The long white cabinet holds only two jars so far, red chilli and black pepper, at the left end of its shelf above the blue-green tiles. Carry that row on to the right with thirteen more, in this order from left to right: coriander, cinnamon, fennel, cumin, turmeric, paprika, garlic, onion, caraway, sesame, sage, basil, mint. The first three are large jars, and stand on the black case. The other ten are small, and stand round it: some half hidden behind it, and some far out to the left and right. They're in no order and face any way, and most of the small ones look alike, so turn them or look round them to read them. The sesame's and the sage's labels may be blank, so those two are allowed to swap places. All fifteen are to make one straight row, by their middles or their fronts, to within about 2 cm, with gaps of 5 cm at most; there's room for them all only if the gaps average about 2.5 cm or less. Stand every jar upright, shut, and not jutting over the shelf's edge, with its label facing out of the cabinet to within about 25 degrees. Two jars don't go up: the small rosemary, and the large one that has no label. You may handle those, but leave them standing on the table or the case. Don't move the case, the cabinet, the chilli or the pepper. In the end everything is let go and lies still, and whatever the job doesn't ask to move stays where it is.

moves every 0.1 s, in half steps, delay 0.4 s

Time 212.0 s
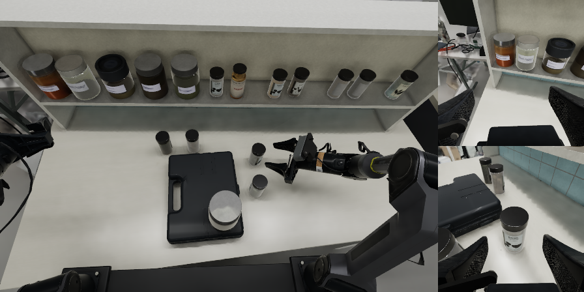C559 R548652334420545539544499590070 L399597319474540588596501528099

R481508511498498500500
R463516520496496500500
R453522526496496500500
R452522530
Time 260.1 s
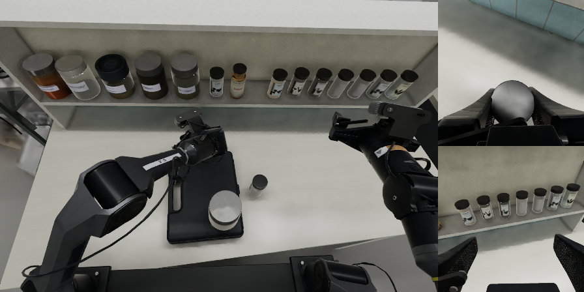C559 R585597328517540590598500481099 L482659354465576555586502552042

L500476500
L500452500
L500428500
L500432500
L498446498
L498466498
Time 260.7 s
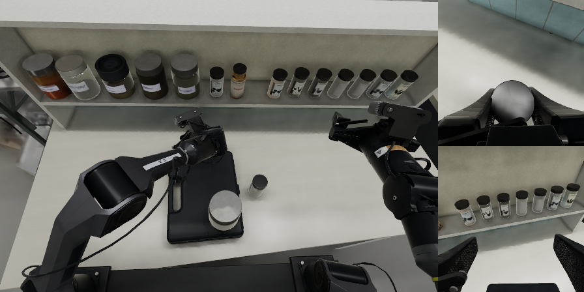C559 R585597328517540590598500481099 L482659354465575555586503551042

L498476498
L498476498
L498476498
L498480498
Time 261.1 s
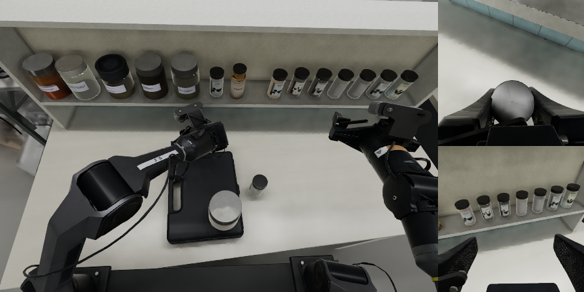C559 R585597328517540590598500481099 L482653354466576556587502550042

L500484500
L500492500
hold
hold
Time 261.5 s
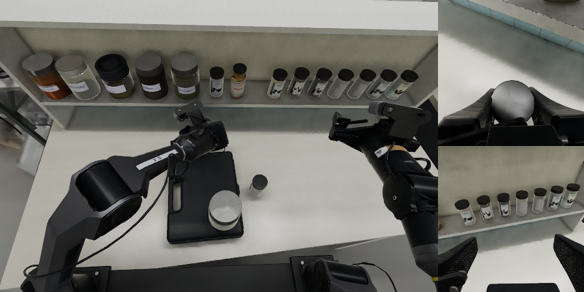C559 R585597328517540590598500481099 L482651354466576555586502551042

hold
hold
L516496501496512500490
L530492502492522500490
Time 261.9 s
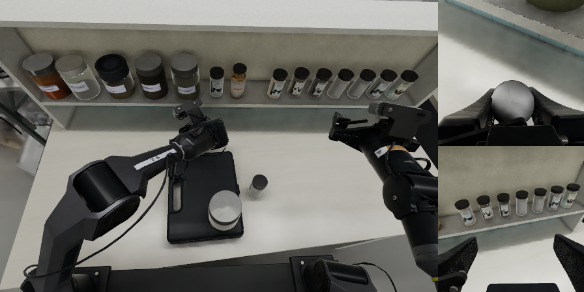C559 R585597328517540590598500481099 L482650354466576555586502551042

L550486505488534499490
L566480509488544497490
L573480512488550497490
L577486512488552497490
L579492512490554497490
L581498512492554496490
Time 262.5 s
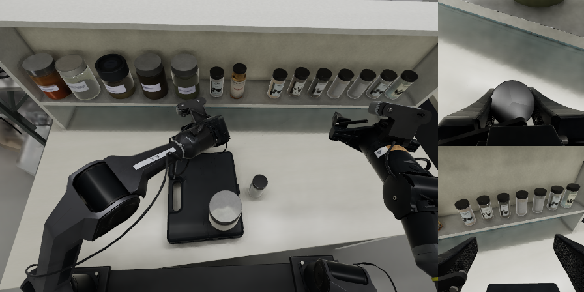C559 R585597328517540590598500481099 L486648354471579554591505541042

L582504510494554496490
L581504512496554496490
L581502512498552494490
L582500510498552494490
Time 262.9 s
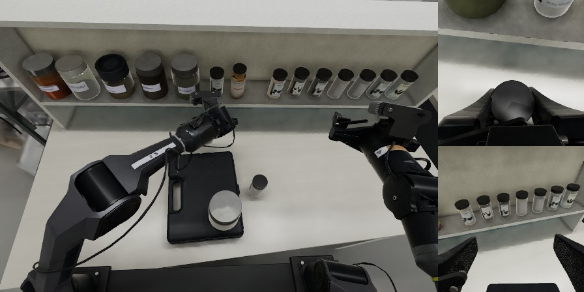C559 R585597328517540590598500481099 L495644355485582555598506519042

L580502508500552494490
L578502504502552494490
L576502500502552494490
L576502498504552492490
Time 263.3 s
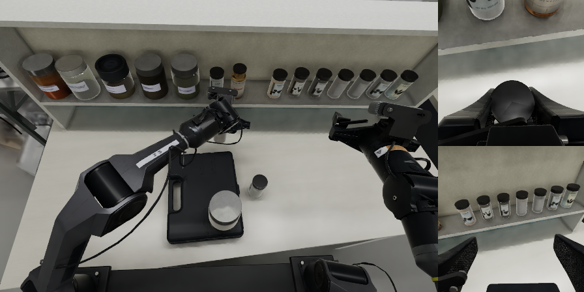C559 R585597328517540590598500481099 L507643356502585553599504490042

L572502494504552492490
L571504492504552492490
L567504487504552492490
L565504483506552492490
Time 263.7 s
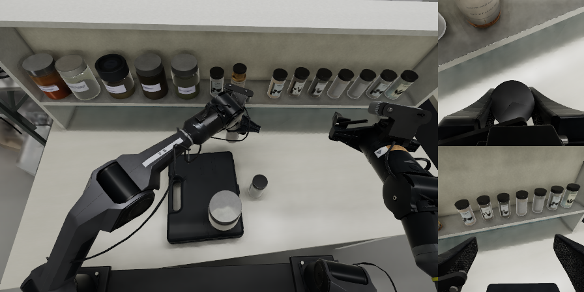C559 R585597328517540590598500481099 L518642356518586548593501463042

L559508477506550494490
L555508473506550494490
L554510471504550492490
L552510469504550492490
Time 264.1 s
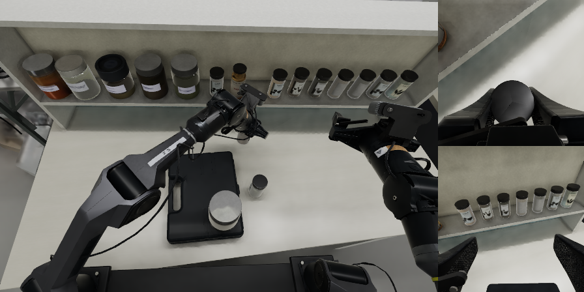C559 R585597328517540590598500481099 L530642354536584540576499435042

L548512468504550492490
L542514468506548492490
L540516468508548490490
L538516468508548490490
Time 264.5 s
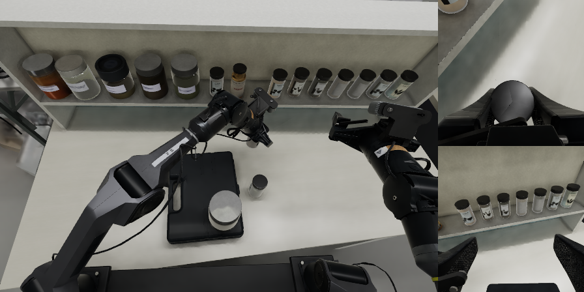C559 R585597328517540590598500481099 L538642349549582530554499416042

L535524472506544490490
L531532476506540490490
L523548481502530492490
L519556489500522494490
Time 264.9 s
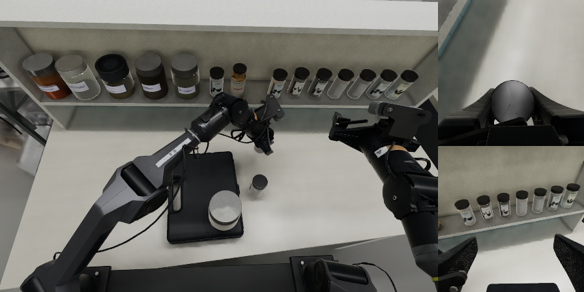C559 R585597328517540590598500481099 L544643343559579517528500404042

L514554495498514496490
L510552501498506498490
L508542502
L506532504
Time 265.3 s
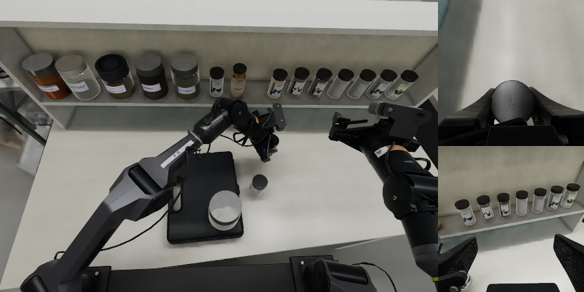C559 R585597328517540590598500481099 L548647339564576506507502400042

L508528506
L508528506498498498490
L508522508
L508524506
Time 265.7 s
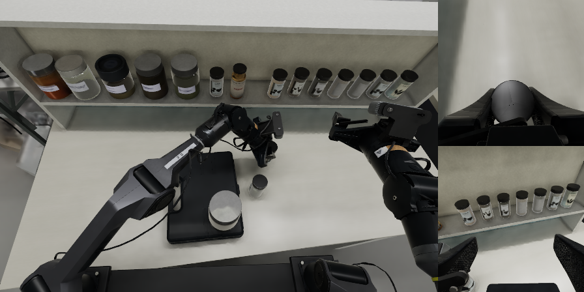C559 R585597328517540590598500481099 L549653338564577502501502400042

L504526502
L504522502
L504518504
L506510506
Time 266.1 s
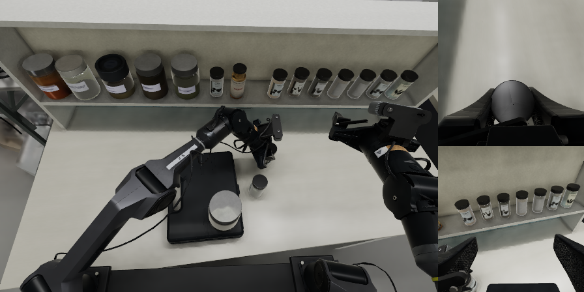C559 R585597328517540590598500481099 L549657338564576502500502400042

L506510506
L506510506
L506510506
L504508504
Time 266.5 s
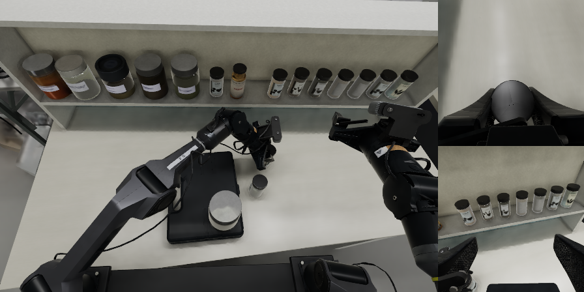C559 R585597328517540590598500481099 L549659338564577501500501400042

L502508502
L500508502
L498508500
L498508498
L498508500
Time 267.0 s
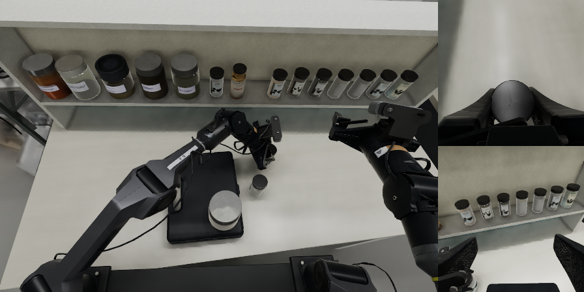C559 R585597328517540590598500481099 L550659338565576502501501400042

L498508500
L498506500
L498506500
L498506500
L498506498
L498506498
L498506500
L498506500
L498504498
L498504498
L498504500
L498504500
L500504498
L500504500498502500520
L500504500498502500520
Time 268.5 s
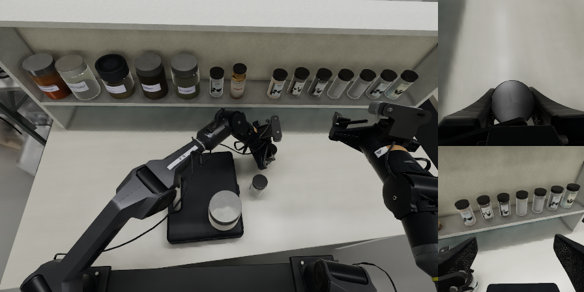C559 R585597328517540590598500481099 L550659339566575502502501400042

L498504498498500502517
L500488498
L506470500
L508468500504500494500
L506470500
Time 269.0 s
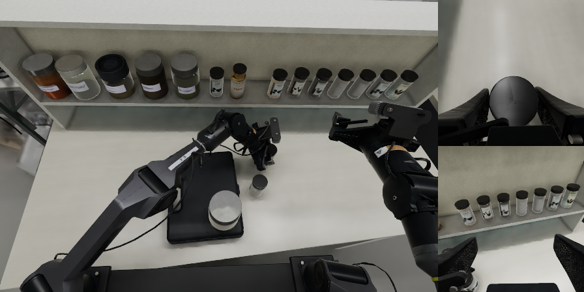C559 R585597328517540590598500481099 L549662339564577500501500400060

R488522507502494496471 L494470500
R475542515504490494471 L482470499
R467554520506486492483 L464460500500500500500
R463552524506482490500 L448450505
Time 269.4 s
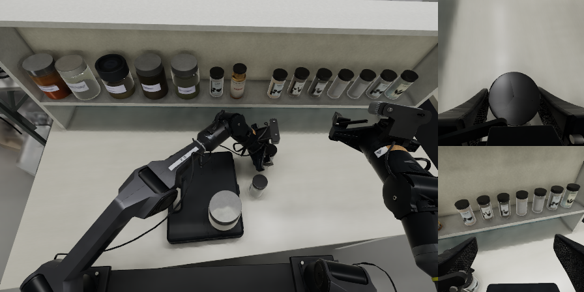C559 R585597328517540590598500481099 L549662338564577500501500400060

R467540522506484492500 L445450509
R467542520506482492500 L442450507502496498500
R465548520506480492500 L438450505502494500500
R467542518506480494500 L448458503500494500500
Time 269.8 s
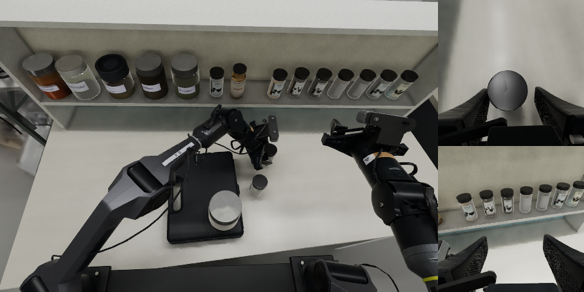C559 R582603328514538592599498485071 L546656337564577500501499400060

R463548518504474494500 L444460507502488500500
R457556516504468494500 L438462507502482500500
R453568514502460496500 L430466504502476500539
R451572510500456496500 L426466506502472500539
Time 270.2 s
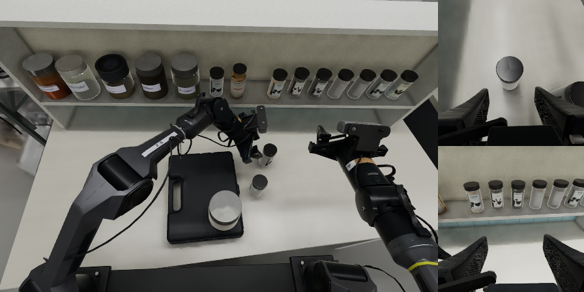C559 R578612331508536593600494494071 L536647338563577501503499400060

R452570504498452500500 L421468508504470500525
R452568498498448502500 L420470506504468500506
R454564494496448506500 L418474506504468500500
R456562490496448506500 L418476504504466500500
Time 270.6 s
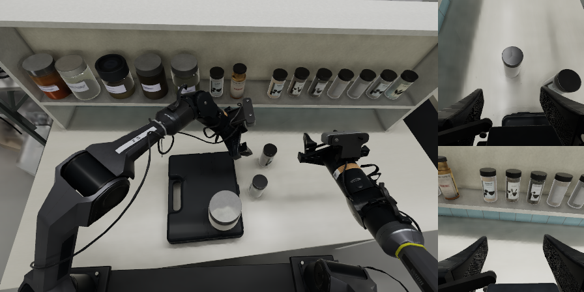C559 R573622333494536593599490510071 L526639338563578507511500401085

R459558486496448506500 L418476504504466500500
R463554486498446506500 L418476504506466498500
R469548486500446506500 L416476502506468498500
R471548484500448506500 L416476502506468498500
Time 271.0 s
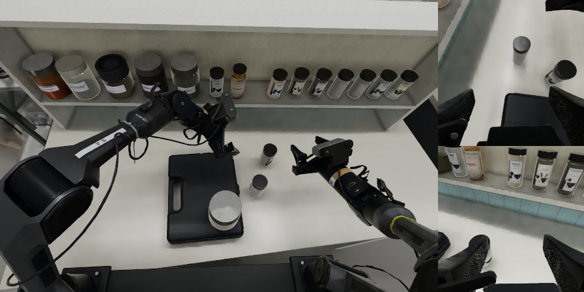C559 R568632333473537589594491532071 L514634337561577517525502403099

R471542488502454508500 L414476502508466496500
R470538492502460508500 L414476502508466496500
R459532510506468508500 L414478500508466496500
R451528526506474508500 L416478500508468496500
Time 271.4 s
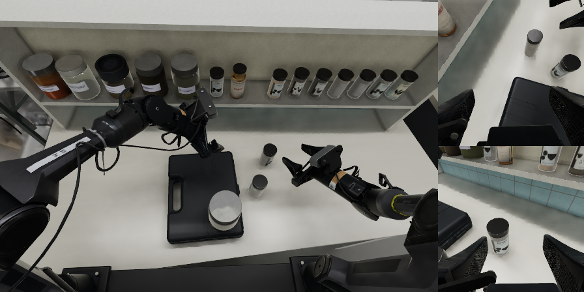C559 R562644330446539574580497560071 L500628336557576531544504410099

R459516522506484506500 L414480498508468496500
R475504515504492506500 L414480498508468496500
R490498507504498504500 L414480498508466496500
R494496506 L414480498510466495500
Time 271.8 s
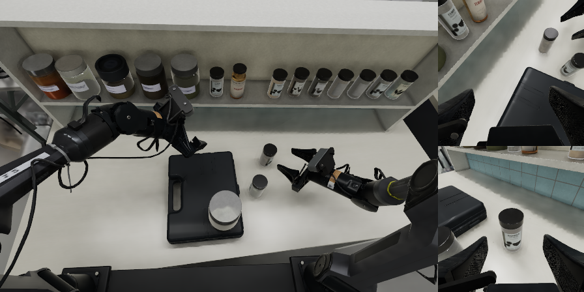C559 R558651330431537562567500574071 L486623335552574543559506419099

R494496504 L412482496510466495500
R494496502 L412482494510468495500
R494496502 L412480494510468495500
R496498502 L414480494510468495500
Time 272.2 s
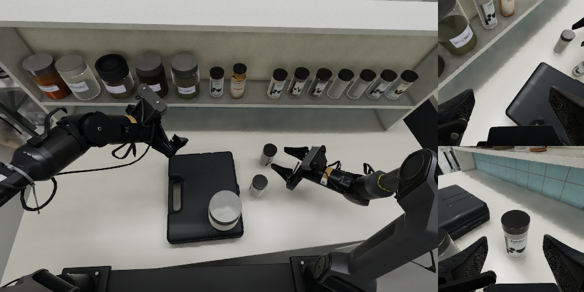C559 R555653332428536559564500577071 L473619334545571555572508431099

L414480494512468495500
L412480492512466495500
L412480492512466497500
L412480490512466495500
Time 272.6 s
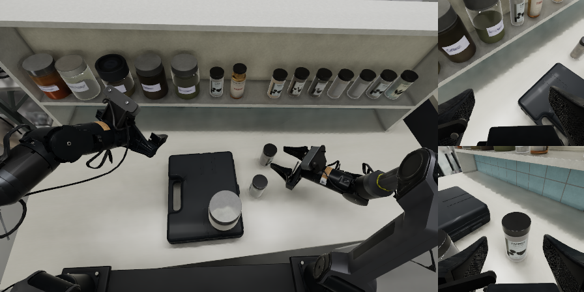C559 R554652332427535559563500578071 L459615332536566565583508445099

L412480490512466495500
L415480488512466495500
L415480488512466497500
L415480486514466497500
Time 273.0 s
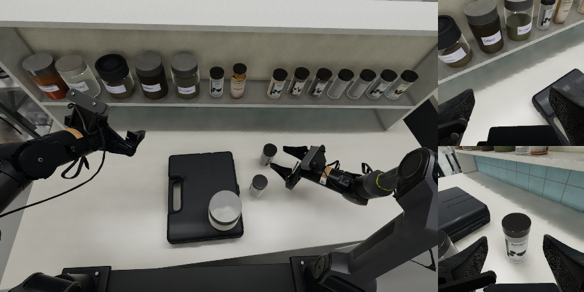C559 R554652333427534559563500578071 L445610330525561575592509462099

L413480486514466497500
L413480486514466495500
L415480484514466495500
L415480482514466497500
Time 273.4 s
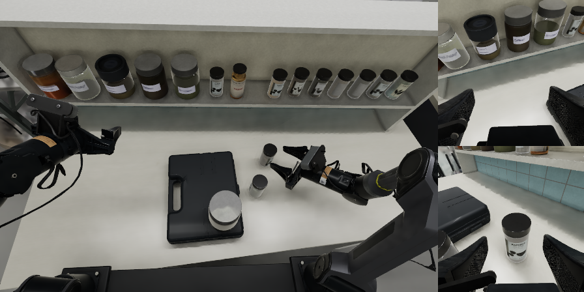C559 R554652333427534559563500578071 L431607327512556582598508480099

L423480482512466497500
L431482484512470499500
L440486489510476499500
L460492494508484498500
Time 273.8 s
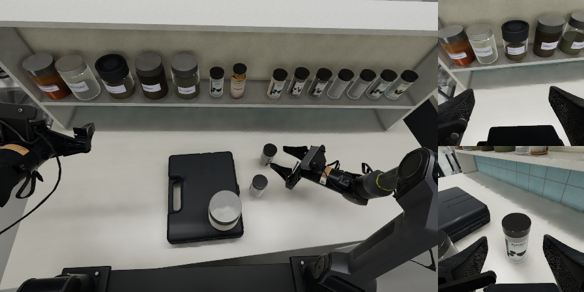C559 R554652333427534559563500578071 L418603324497549587600505500099

L470494496506488498500
L474494495506490498500
L472494495506488500500
L474496497506490500500
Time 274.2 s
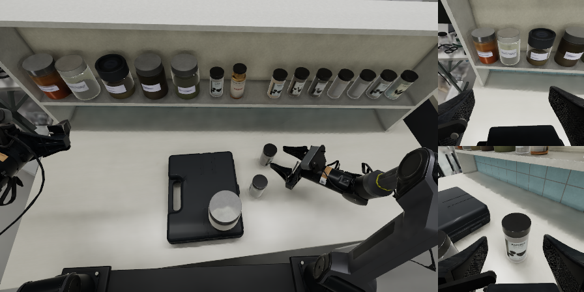C559 R554652333427534559563500578071 L407600321484545588599503516099

L478496499504490500500
L478496497504492500500
L480496497504492500500
L480494497506492500500
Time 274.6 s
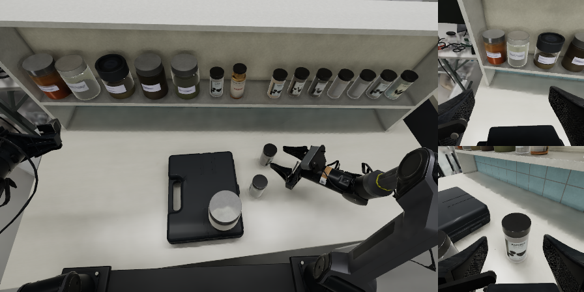C559 R554652333427534559563500578071 L403599320480543588598502521099

L486498501504494500500
L490500501
L494502504
L496502504
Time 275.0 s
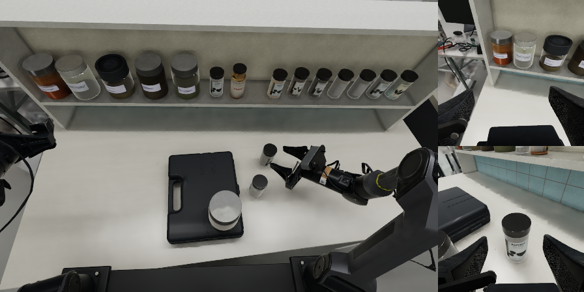C559 R554652333427534559563500578071 L400598319475542587596501527099

L496502504
L496502504
L498502504
L498502502
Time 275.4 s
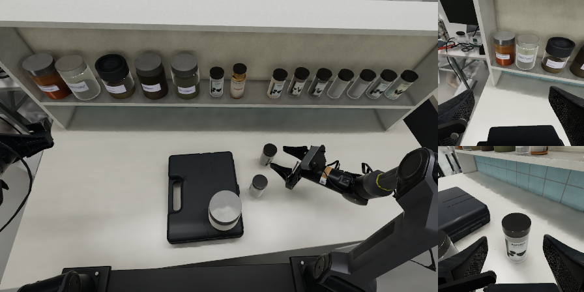C559 R554652333427534559563500578071 L399597319474541587596500529099

hold
hold
hold
R487508513
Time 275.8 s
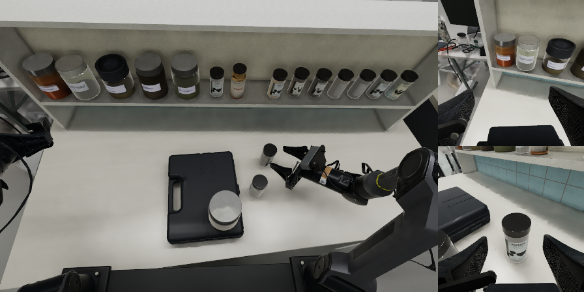C559 R554652333427534559563500578071 L399597319473540588596500529099

R473518529
R466522534
R470522535
R477520527
R483518521
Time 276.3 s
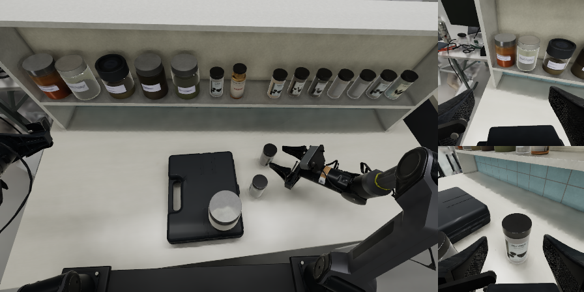C559 R552653334427534559563500578071 L398597319473540588596501529099

R489516515
R493514512
R496512508498500498500
R498512506
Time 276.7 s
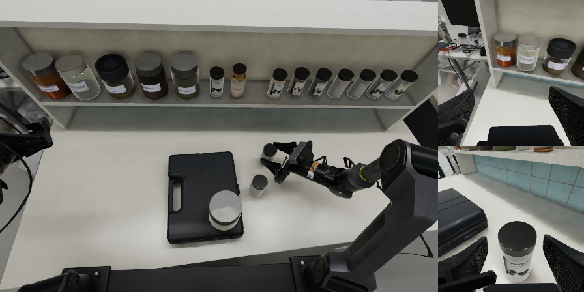C559 R547655338426533559563501578071 L398597319473540588596501529099

R500510504498500498460
R502506502498500498460
R502504502498500498460
R502504500498500498460
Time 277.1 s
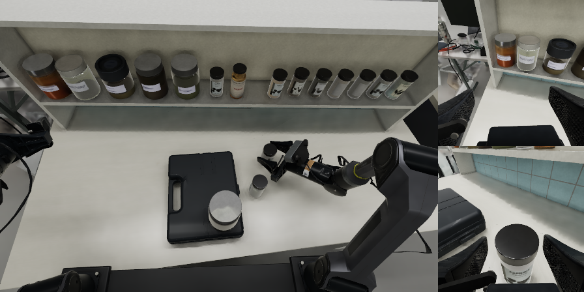C559 R545657340426533559563501578071 L398597319473540588596501529099

R502504500498500498460
R502504500498500498460
R502490500
R500474500
